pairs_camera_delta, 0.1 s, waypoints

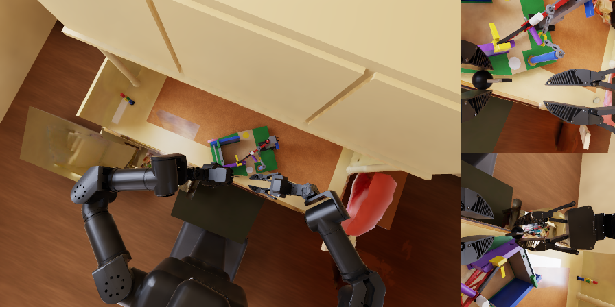R 90 120 933, -79 -5 61, 17 -98 14, 23. L -4 98 972, 61 13 78, -7 99 -11, 27. Camera 1126, 0 -12 -99

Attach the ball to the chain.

R: position x=+0 y=+0 z=+0 grip=+1 | L: position x=+4 y=+3 z=+0 rotation rx=-0.1 ry=-0.1 rz=+0.2 grip=-27
